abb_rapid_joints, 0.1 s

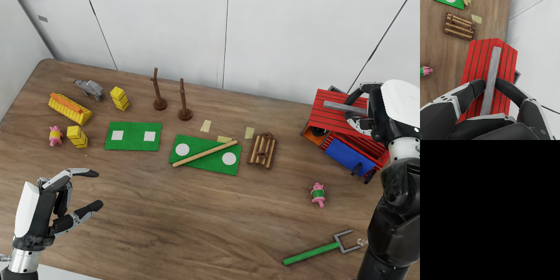R joints -37 -20 -11 -6 -61 8 52, 582 -245 236, 38 33 -87, 90 11 43, 10, tips -6 140 175, -4 170 170, -12 129 110, -34 125 105, -51 127 109. L joints 23 13 12 -41 23 -3 -7, 313 218 196, 50 -83 -25, 66 17 74, 50, tips 56 120 171, 51 191 164, 41 132 105, 62 129 97, 78 128 96. Camera 169 -42 764, 46 10 -88, 22 -98 0
T_ROB_R: MoveAbsJ [-37.1,-19.9,-11.4,-5.9,-61.3,7.7,52.1], vmax, fine, tool0;
T_ROB_R: g_MoveTo 9.8;
T_ROB_R: Set_thumb [-6.4,140.3,175.1];
T_ROB_R: Set_index [-4.0,170.2,169.6];
T_ROB_R: Set_middle [-12.3,129.2,110.4];
T_ROB_R: Set_ring [-34.0,124.9,104.8];
T_ROB_R: Set_little [-50.7,126.9,108.9];
T_ROB_L: MoveAbsJ [23.2,13.5,12.4,-41.0,23.2,-3.1,-6.8], vmax, fine, tool0;
T_ROB_L: g_MoveTo 50.3;
T_ROB_L: Set_thumb [55.6,119.5,171.4];
T_ROB_L: Set_index [51.4,191.4,164.2];
T_ROB_L: Set_middle [40.7,131.6,105.2];
T_ROB_L: Set_ring [62.3,128.6,97.3];
T_ROB_L: Set_little [77.9,128.0,95.9];

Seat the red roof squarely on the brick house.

T_ROB_R: MoveAbsJ [-35.9,-20.8,-15.9,-7.1,-63.1,8.8,54.5], vmax, fine, tool0;
T_ROB_R: g_MoveTo 0.0;
T_ROB_R: Set_thumb [-6.4,140.2,175.2];
T_ROB_L: g_MoveTo 49.5;
T_ROB_L: Set_thumb [55.8,118.8,171.5];
T_ROB_L: Set_index [51.5,192.0,164.2];
T_ROB_L: Set_little [77.9,128.0,95.8];
